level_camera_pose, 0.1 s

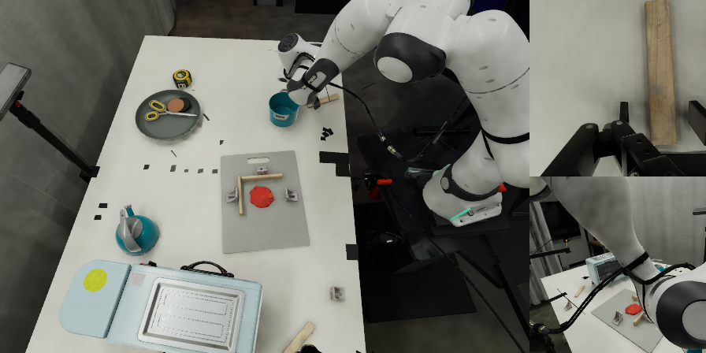R 195 912 842, 37 92 16, 36 2 -93, 58. Camera 930, 0 88 48, 100 0 0
R549728460537592516536502407058

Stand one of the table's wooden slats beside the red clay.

R549729459535593514537500407058
